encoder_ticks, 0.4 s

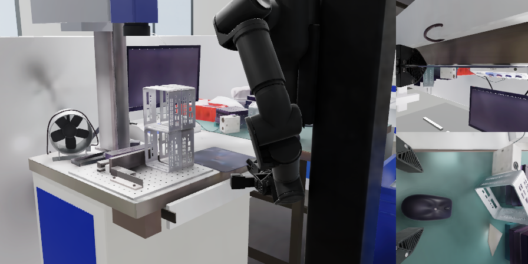R joints 40 -109 57 -128 -88 -57 -31, 222 -477 62, 63 -15 -76, -23 -97 0, 88. L joints 28 14 -50 -81 86 -20 -42, 176 -78 -7, 81 -58 0, 0 1 100, 2. Camera -657 1115 456, 66 -72 -23, -74 -67 0
2499,807,2691,588,1050,1394,1691,88,2366,2210,1474,1130,3021,1821,1571,2

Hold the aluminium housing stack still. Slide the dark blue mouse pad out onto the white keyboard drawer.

2496,813,2686,599,1020,1405,1710,89,2357,2217,1459,1130,3028,1813,1572,0
